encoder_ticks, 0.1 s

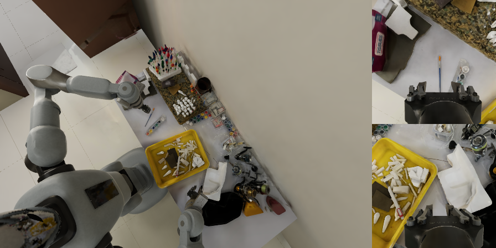R joints 34 15 -93 130 122 -42 45, 359 -250 162, 29 10 -95, 34 -94 0, 29. L joints 32 -17 18 -116 -162 19 -86, 347 307 136, 1 0 -100, 50 -86 1, 59. Camera 409 -52 1141, 10 14 -99, 83 -56 0
2440,2216,993,3523,3438,1575,2558,29,2414,1857,2257,726,207,2262,1070,59

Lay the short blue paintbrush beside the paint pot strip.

done
